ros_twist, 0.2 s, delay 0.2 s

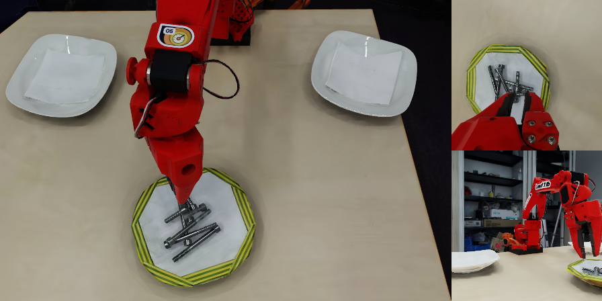R 287 -51 52, 30 -5 -95, -87 -42 -25, 12. Camera 460 10 457, -47 0 -88, 0 100 0

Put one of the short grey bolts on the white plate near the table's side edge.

twist: {linear: {x: 0.025, y: -0.003, z: -0.017}, angular: {x: 0.04, y: 0.00, z: -0.15}}
gripper: {position: 0.012}
